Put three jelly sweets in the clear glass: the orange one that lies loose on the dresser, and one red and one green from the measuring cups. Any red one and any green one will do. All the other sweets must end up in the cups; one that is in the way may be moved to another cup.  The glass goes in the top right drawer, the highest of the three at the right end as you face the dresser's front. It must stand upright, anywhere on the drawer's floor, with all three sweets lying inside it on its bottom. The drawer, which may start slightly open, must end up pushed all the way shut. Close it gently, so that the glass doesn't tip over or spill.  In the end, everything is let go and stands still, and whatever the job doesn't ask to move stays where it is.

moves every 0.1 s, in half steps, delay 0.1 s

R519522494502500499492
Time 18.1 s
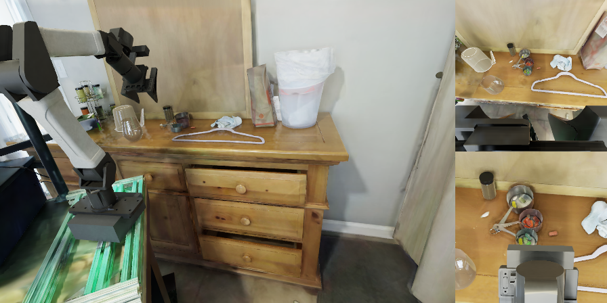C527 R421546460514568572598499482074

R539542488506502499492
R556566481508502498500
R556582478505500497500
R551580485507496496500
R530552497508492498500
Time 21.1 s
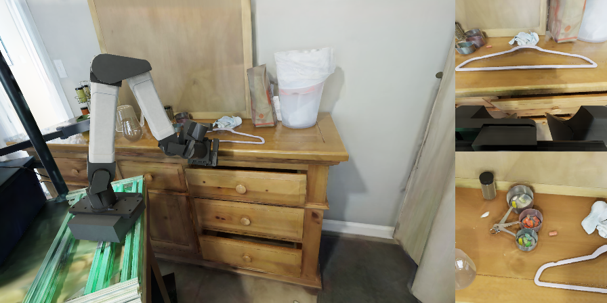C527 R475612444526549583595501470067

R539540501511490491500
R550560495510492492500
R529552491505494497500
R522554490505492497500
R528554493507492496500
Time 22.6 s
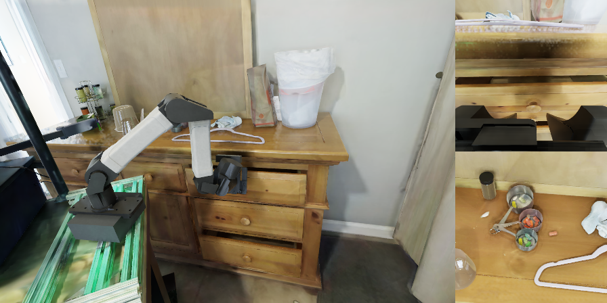C527 R500637441528537589596497471066

R490538490500494504500
R490538490500496504500
R489540488500496504500
R487542489501496506500
R486540487501496506500
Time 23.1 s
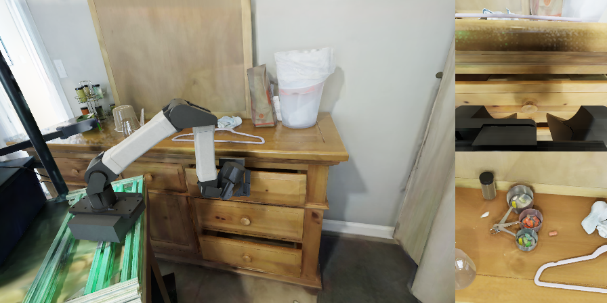C527 R503640441528536589596496472066

R484532488500496504500
R483526489498496505500
R481524490498496505500
R480524493498496505500
R479524491499496507500
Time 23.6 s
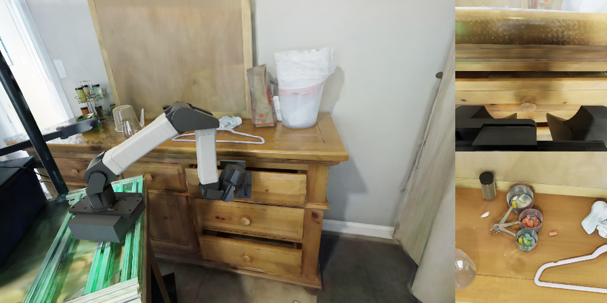C527 R504641441528535589596496472066

R479524491499496507500
R481524490499498507500
R484520493
R489510497
R496502500
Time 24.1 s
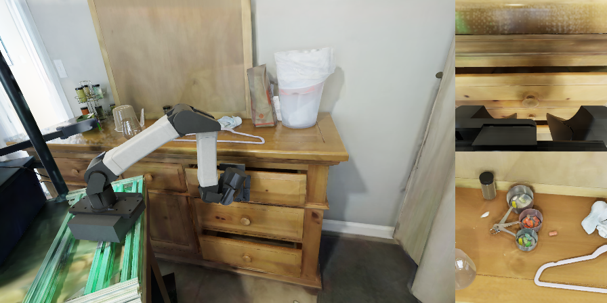C527 R501644440526536590596499473066

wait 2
R502510515
R504516528
R506518531
R508514535
R510510534
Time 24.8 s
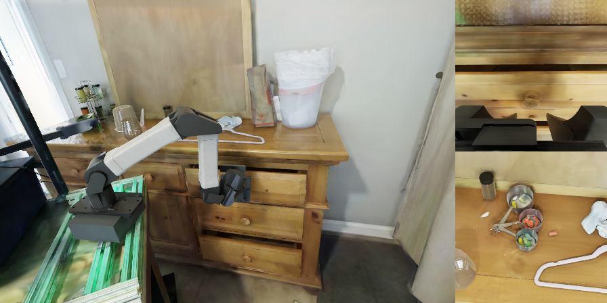C527 R501647443524536590597499475066

R515508531
R514508524498506501500
R510506522498506501500
R510506522498506501500
R509506525499506503500
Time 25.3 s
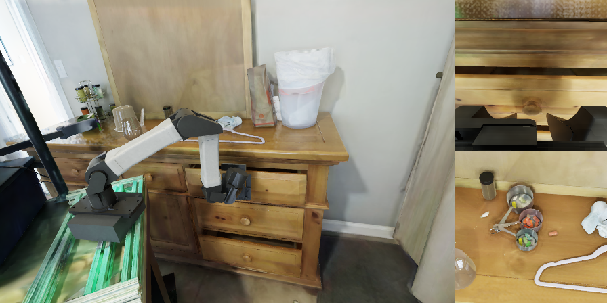C527 R503647446523535591597497476066

R511506524499508503500
R508506518497508504500
R507504512497508504500
R507504508499506503463
R507504508499506503463
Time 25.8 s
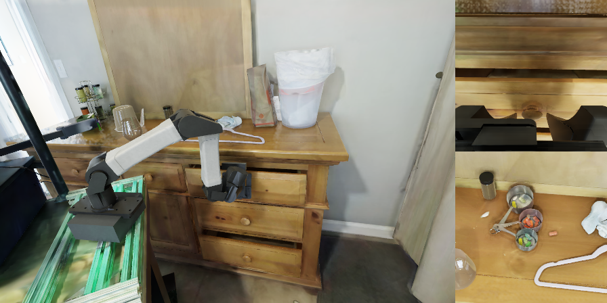C527 R503648448524535591597498476053

R507504508499506503477
R506504506499506503487
R506504506499506503487
R506504506499506503487
R506504506499506503490
R506504506499506503490
R506504506499506503490
R506504506499506503490
R506504506499506503490
R506504506499506503490
R506504506499506503490
R506504506499506503490
R504502507499506503490
R503502505
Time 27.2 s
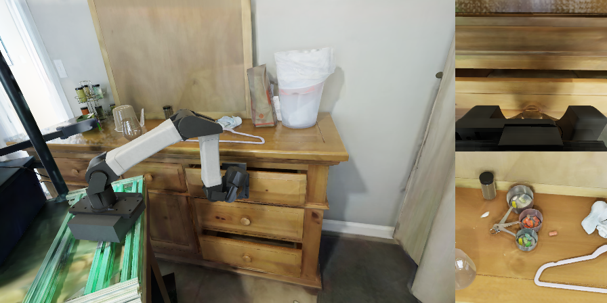C527 R503648449524535591597498476043

R504502503
hold
hold
hold
hold
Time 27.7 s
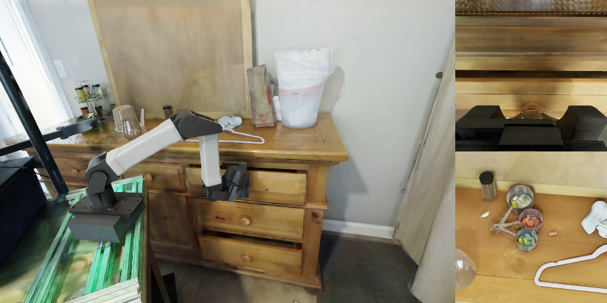C527 R503648450524535590597498475043

R501502497
R501502497
R501502497
R501502497
R501502497
R500502496
R500502496
R500502496
R501502497
R500502496
R493502467
R484504438
R481504442
R480502422
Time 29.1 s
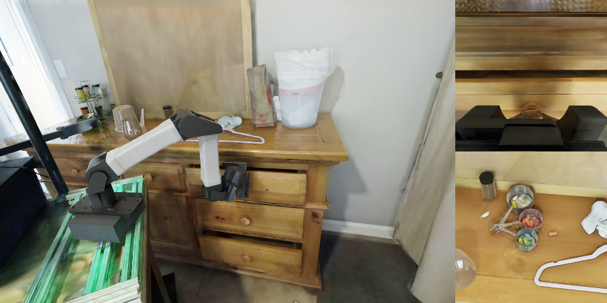C527 R503648447526534590596498473042

R475502406
R471504402496496500490
R471502395496496500490
R470502393496496500490
R471502399496496500490
